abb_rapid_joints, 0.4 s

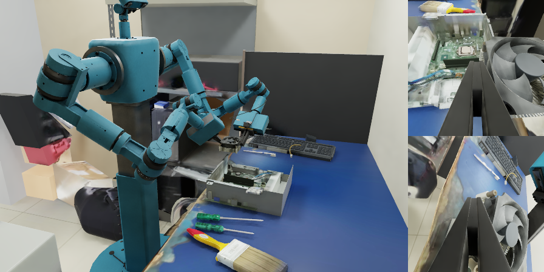R joints 147 -100 11 93 -150 64 -20, 357 149 159, 36 68 -64, 75 19 63, 0. L joints -117 -98 98 -97 -57 111 58, 466 145 162, -13 -80 -58, -99 14 4, 0. Camera 753 -1146 671, -32 88 -34, 94 34 0
T_ROB_R: MoveAbsJ [147.2,-99.6,10.9,93.1,-150.5,63.7,-19.5], vmax, fine, tool0;
T_ROB_R: g_MoveTo 0.0;
T_ROB_L: MoveAbsJ [-117.3,-97.6,97.6,-97.5,-56.7,111.0,57.6], vmax, fine, tool0;
T_ROB_L: g_MoveTo 0.0;

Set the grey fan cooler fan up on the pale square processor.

T_ROB_R: MoveAbsJ [146.0,-97.2,11.5,97.2,-153.1,66.5,-17.1], vmax, fine, tool0;
T_ROB_L: MoveAbsJ [-117.9,-98.6,101.3,-96.2,-55.5,109.3,56.1], vmax, fine, tool0;
